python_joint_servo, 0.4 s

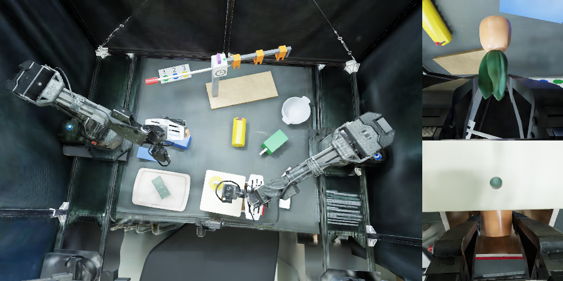R joints 32 15 13 -2 61 40, -217 -132 75, 0 0 -100, 100 -9 0, 37. L joints -19 -17 39 41 61 61, 32 154 184, 48 -37 -80, 22 93 -30, 30. Camera -275 21 1054, 27 2 -96, 7 -100 0
right.servo_j([0.558, 0.261, 0.222, -0.027, 1.062, 0.692])
right.gripper.move(0.037)
left.servo_j([-0.330, -0.297, 0.676, 0.714, 1.066, 1.057])
left.gripper.move(0.030)

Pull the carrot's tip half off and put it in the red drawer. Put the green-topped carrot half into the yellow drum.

right.servo_j([0.556, 0.273, 0.219, -0.031, 1.063, 0.706])
right.gripper.move(0.000)
left.servo_j([-0.467, -0.241, 0.681, 0.894, 1.233, 1.108])
left.gripper.move(0.000)
